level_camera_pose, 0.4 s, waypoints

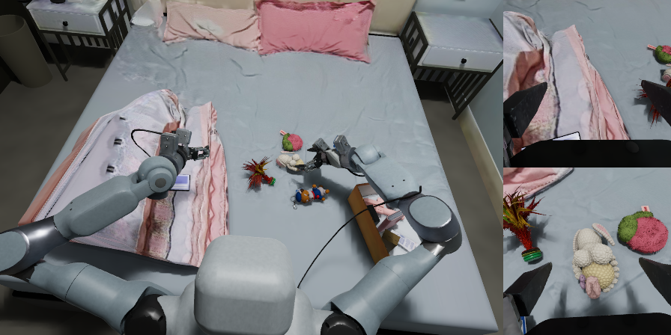R 226 1024 749, -63 64 45, 58 0 81, 101. L -179 829 664, 15 57 81, 98 1 -19, 101. Camera 1115, 2 83 56, 100 -2 0
R557756437437564545558500581101 L455707416515557581598501481101

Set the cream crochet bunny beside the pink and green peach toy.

R549772443433564538549500587101
